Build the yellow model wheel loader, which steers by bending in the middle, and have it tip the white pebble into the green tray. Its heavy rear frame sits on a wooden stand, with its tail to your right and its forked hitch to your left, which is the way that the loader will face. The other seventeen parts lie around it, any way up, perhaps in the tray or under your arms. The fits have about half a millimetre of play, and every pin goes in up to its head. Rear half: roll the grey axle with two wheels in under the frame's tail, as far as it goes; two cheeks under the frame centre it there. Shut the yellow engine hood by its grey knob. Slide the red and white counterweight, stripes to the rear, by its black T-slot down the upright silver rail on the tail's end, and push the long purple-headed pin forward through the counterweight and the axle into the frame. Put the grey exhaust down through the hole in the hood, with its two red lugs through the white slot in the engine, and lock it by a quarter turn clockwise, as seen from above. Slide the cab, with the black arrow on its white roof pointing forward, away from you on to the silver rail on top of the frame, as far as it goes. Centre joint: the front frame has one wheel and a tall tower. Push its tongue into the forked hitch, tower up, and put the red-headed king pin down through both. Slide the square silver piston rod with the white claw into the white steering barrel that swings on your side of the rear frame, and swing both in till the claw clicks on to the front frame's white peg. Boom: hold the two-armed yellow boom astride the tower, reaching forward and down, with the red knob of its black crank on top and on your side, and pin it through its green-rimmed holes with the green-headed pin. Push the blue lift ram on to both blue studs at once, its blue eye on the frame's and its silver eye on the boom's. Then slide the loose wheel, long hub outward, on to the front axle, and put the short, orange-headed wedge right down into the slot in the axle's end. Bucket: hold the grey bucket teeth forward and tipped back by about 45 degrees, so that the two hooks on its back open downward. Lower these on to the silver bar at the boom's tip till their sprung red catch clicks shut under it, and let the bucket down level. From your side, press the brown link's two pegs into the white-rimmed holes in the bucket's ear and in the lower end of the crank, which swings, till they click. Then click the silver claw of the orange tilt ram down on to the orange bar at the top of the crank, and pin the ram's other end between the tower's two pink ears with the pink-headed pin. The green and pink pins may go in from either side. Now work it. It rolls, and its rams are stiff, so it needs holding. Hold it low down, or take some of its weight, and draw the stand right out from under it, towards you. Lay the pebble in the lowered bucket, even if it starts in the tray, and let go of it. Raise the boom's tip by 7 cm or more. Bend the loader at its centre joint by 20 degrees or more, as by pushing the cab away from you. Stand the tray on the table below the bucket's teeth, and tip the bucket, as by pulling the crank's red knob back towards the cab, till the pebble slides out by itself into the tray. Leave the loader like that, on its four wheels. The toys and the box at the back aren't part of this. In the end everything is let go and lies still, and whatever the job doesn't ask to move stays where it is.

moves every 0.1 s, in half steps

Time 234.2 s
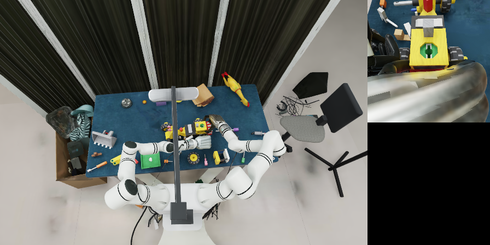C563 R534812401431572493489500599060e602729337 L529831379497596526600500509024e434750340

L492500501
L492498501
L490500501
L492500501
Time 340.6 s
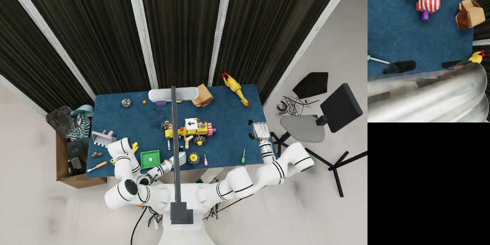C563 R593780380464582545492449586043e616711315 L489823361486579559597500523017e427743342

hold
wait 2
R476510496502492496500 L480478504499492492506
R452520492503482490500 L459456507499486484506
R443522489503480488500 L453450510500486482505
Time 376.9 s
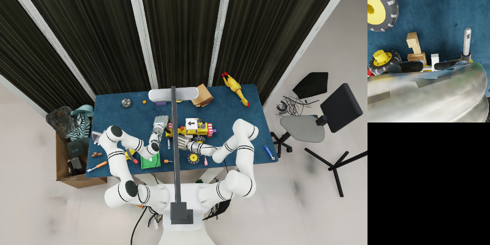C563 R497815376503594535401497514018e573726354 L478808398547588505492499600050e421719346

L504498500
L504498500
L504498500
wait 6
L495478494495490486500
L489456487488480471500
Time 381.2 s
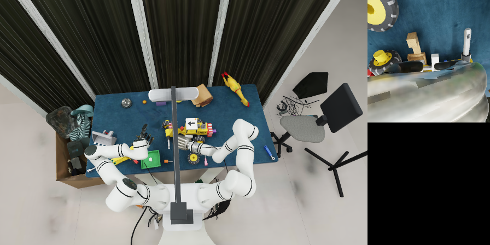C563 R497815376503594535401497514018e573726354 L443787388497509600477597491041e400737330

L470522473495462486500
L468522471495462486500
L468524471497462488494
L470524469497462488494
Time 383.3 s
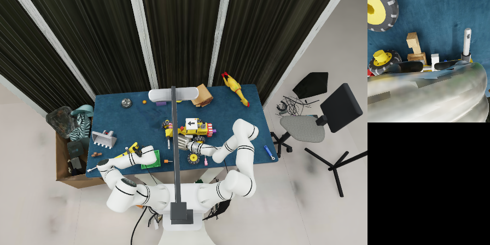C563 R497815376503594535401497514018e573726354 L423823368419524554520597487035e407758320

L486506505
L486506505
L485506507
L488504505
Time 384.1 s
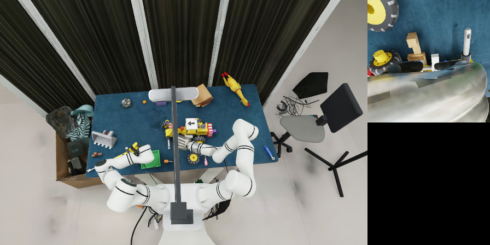C563 R497815376503594535401497514018e573726354 L418825370419523554519597487030e404757319

L487504507
L488504505
L494502501
hold
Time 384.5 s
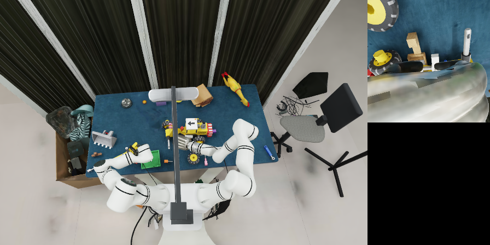C563 R497815376503594535401497514018e573726354 L417825371419523554519597487030e404757319

hold
hold
L498500500500500500473
L500500500500500500473
hold
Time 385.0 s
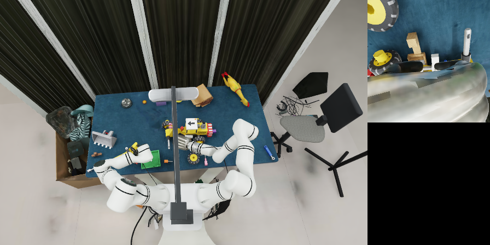C563 R497815376503594535401497514018e573726354 L417825371419523554519597487008e404757318

hold
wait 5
L500494500
L500488500
L498480502
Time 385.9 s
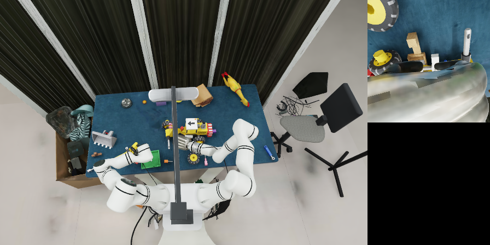C563 R497815376503594535401497514019e573726354 L417824371419523554519597487008e403756319

L496476502
L498470502
L498466500
L498462500
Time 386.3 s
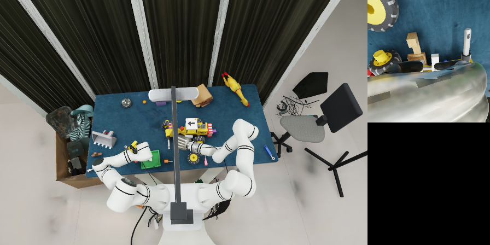C563 R497815376503594535401497514019e573726354 L417818371419523554519597487008e403754320

L498462500
L498478502
L498492502
hold
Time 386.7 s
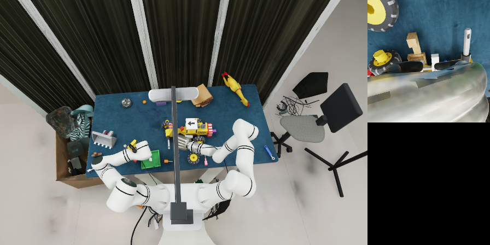C563 R497815376503594535401497514019e574726354 L417814371419523554519597487008e402752322

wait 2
R529502492498500500505 L489488509500508506497
R557504485498502500505 L485476517499516512497
R574506484498504500500 L480472518499520514497
R570504484496504502505 L483474517499522514497
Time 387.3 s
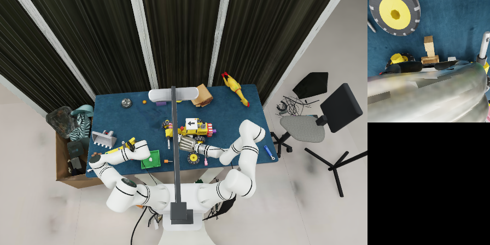C563 R508816373503595532401497516020e581726352 L414810374424517563510598485008e400749323

R570504484498502500505 L481474516499520514497
R570504484498502500500 L483474517499520514497
R541502489 L489484511499512508497
R543502492500502500506 L493488509499512508497
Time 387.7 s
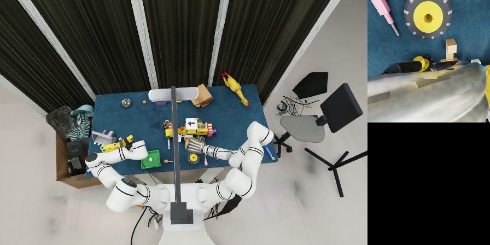C563 R519817370503595531402498517022e589724348 L411805377431512571500599483008e398744323

R557502487498502500506 L497486516501518512497
R574506484 L493482517501520514497
R570504484500502500505 L495482518501520514497
R570504482498504500505 L496482520501518514497
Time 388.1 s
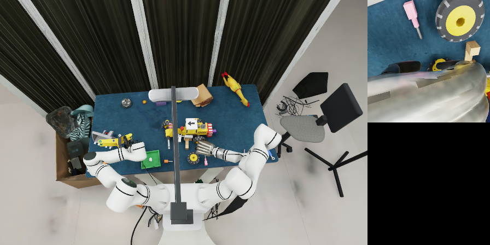C563 R533818366504596528402498519026e596722344 L410802380441506580488598484008e396741324

R570504484 L498484520501520514497
R570504484498502500506 L499484518501520514497
R572504484496502500505 L499486516501520516497
R570504484 L502486518501520516497
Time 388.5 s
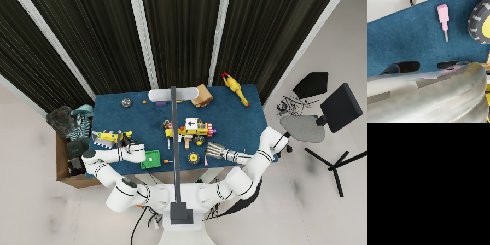C563 R547820363504597526402499521028e601721339 L410799384453500588475596487008e396738325

R570504484498502500505 L505486516501520514497
R570504480498504500505 L505486516501520514497e498496500
R570502482498504500500 L505488516501520516497e498496500
R541502487 L499494508501510510497
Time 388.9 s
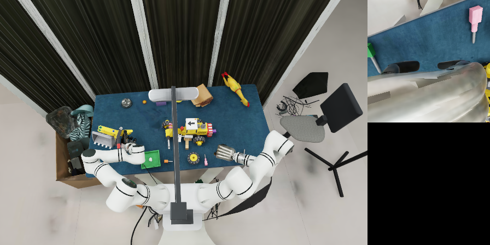C563 R561821359505597523403499523030e605721335 L411796387465496594464593491008e395736325

R541502491 L503494508499510510497
R555502485498502500500 L507490513499516514497
R570506480 L505488514501520516497
R570504482498502500500 L507490513501520516497
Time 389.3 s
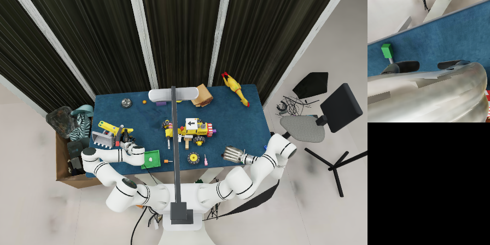C563 R573822356506597522403500525030e608722331 L412795390477493597454589495008e395734326

R568504482498502502500 L509490513501520516497
R566504479498502502500 L511490513501520516497
R566504479496502500500 L511490513501518516497
R566504479496502500500 L513492513501518516497
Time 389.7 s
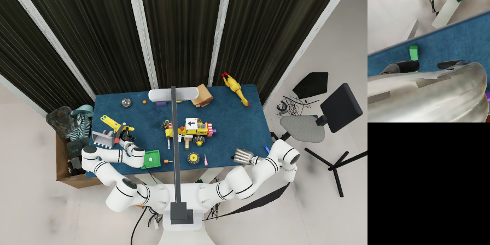C563 R587823352506598519404501527030e611726326 L415793392491492599444583502008e396732328

R566504481498502500500 L513492511499520516497
R537502487 L507496507499512508497
R508500495 L511494509501514512497
R496498498 L519494512500524522497
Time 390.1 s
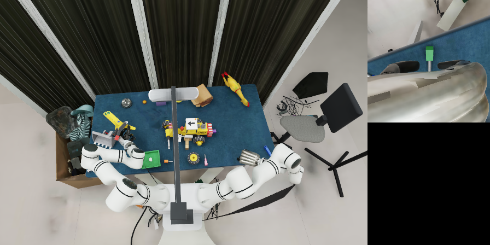C563 R594823350506598518404501527030e613728323 L417792394505492600436576509008e396730329

L521492512500528526497
L519492512500528524497
L523494510500528524497
L525496508500526526497
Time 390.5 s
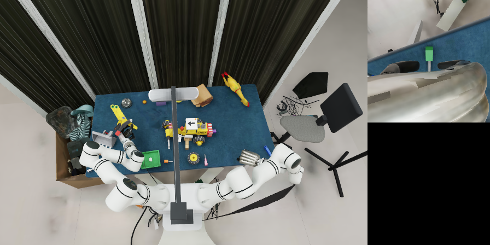C563 R594823350506598518404501527030e613728323 L422791396526496596426564523008e398728331

L526498506500526526497e507500507
L526500506500526526497e506500504
L524502504500526526497
L526502504502526526497
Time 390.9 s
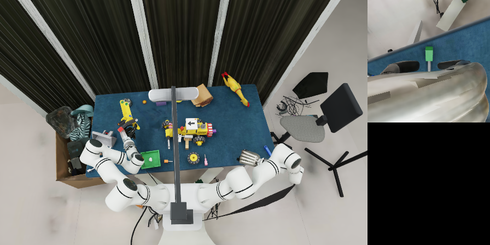C563 R594823350506598518404501527030e613728323 L428791397545503589421549538008e400727333

L528502502502526526497
L528506500500526526497
L528508500500526526497
L528508498502526526497
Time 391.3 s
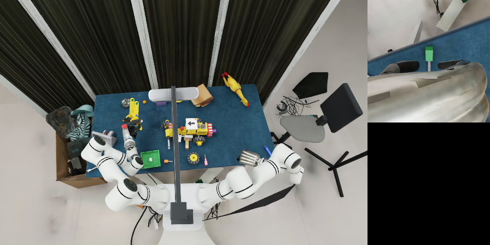C563 R594823350506598518404501527030e613728323 L434792397559513579422534553008e403726336

L530510497502526526497
L528512496502524528497
L529512494502524528497
L529512492502526528497
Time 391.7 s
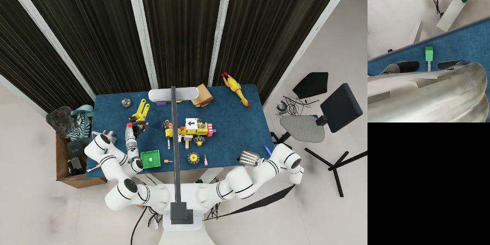C563 R594823350506598518404501527030e613728323 L440795396569526568428518567008e407727339

L529516492504526526497e513510507
L529518492504524526497e514514505
L529520490504524526497
L529518490504524528497
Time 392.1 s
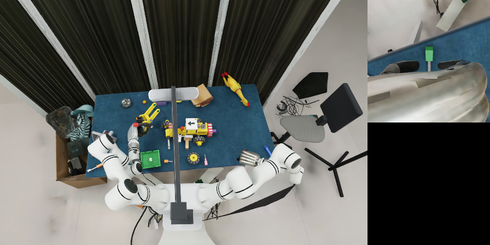C563 R594823350506598518404501527030e613728323 L446799394573539555439502579008e411729340

L531524491504524528497
L533526489504526526497
L531530489504524524497
L527528490504520522497
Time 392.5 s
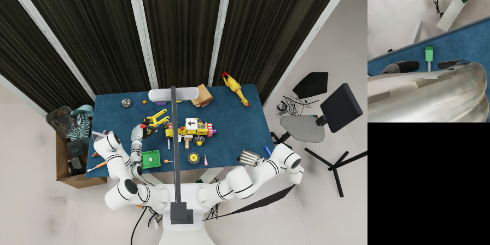C563 R594823350506598518404501527030e613728323 L452804392573552544454490588008e416732342

L525524492503516516497
L514512495501508508497
L510510497501506508497
L512512497503508510497
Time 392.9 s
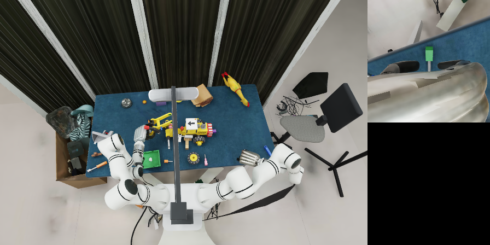C563 R594823350506598518404501527030e613728323 L455807391572558540461486591008e419734343

L512514495503508508497
L510512495501508506497
L510510497501506506497
L510510497501506508497
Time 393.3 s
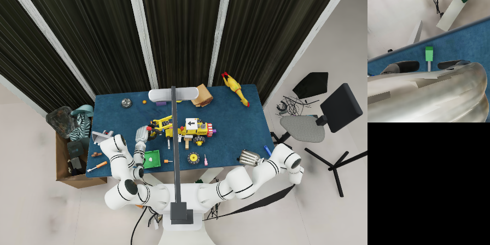C563 R594823350506598518404501527030e613728323 L457810390570561537466483593008e421736343

L510512497501508508497
L506506499502504504497
L504502498
hold
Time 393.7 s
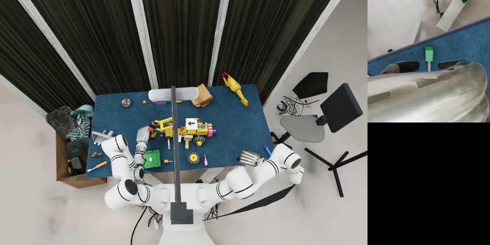C563 R594823350506598518404501527030e613728323 L458811389569562536469481593008e422737343

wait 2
L498510500500504500497
L494520500498506502497
L492526497498506502497
L496522498
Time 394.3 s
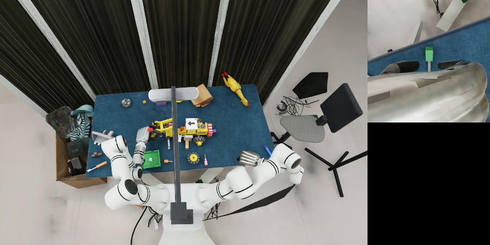C563 R594823350506598518404501527030e613728323 L457814390570563534472481594008e422738343

L496516498498504502497
L498514498
L498514500
L498510500
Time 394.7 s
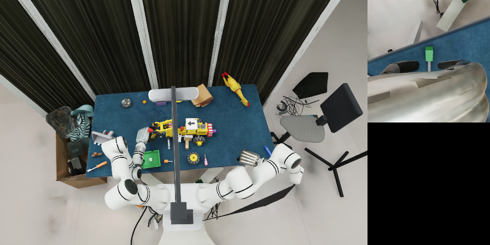C563 R594823350506598518404501527031e613728323 L457817390570563532473482595008e422739342

L498512498
L498514500
L500512498
L500506498
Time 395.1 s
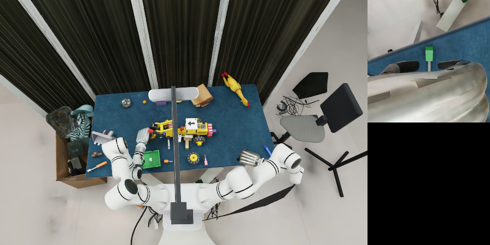C563 R594823350506598518404501527031e613728323 L457818390570563532473482595008e422741342

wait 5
L500502498
L500504496
L500506496
L500504498502500498497
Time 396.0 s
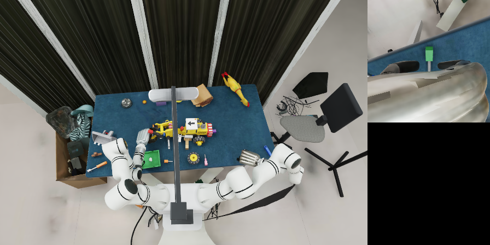C563 R594823350506598518404501527031e613728323 L457820389571563532474482595008e422742341

hold
hold
hold
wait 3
L498502502
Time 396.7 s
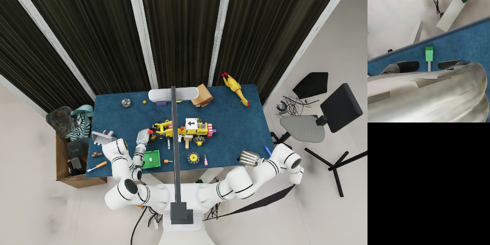C563 R594823350506598518404501527031e613728323 L457820389571563532473482595008e422743341

L498504504
L500508502
L500510500498502500497
L500512498
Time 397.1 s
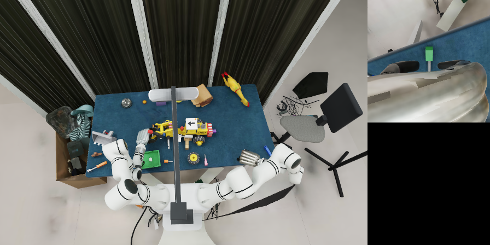C563 R594823350506598518404501527031e613728323 L457821389572562532474482595008e422743341

L500508500
L500508498
L500510498
L498508500
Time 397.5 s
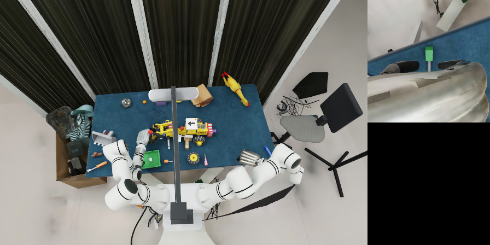C563 R594823350506598518404501527031e613728323 L457822389572562532474482595008e422744340

hold
hold
hold
L498504500
L498506500498502502497
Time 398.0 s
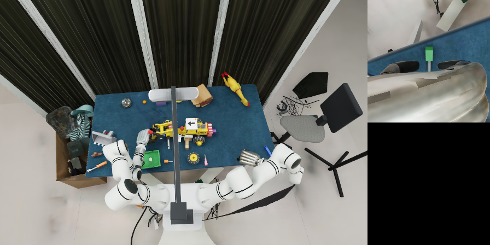C563 R594823350506598518404501527031e613728323 L457823389572562531474482595008e422744340

L498510500
L498512502
L500510502
L500512498
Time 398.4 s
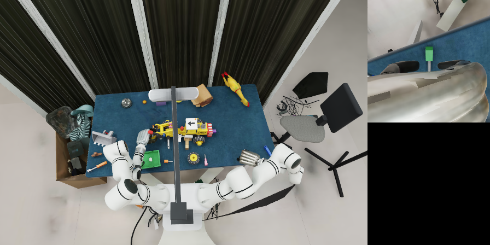C563 R594823350506598518404501527031e613728323 L456824390572563531475482595008e422745340

L500514496
L498516496
L498512500
L500512500
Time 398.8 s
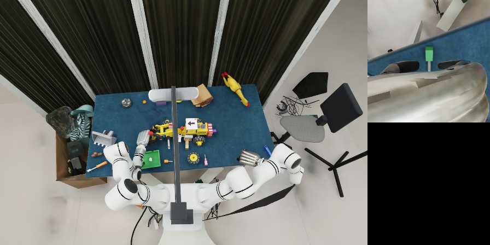C563 R594823350506598518404501527031e613728323 L456827390571563530475482595008e422747339

L502508500
hold
hold
hold
R502510502
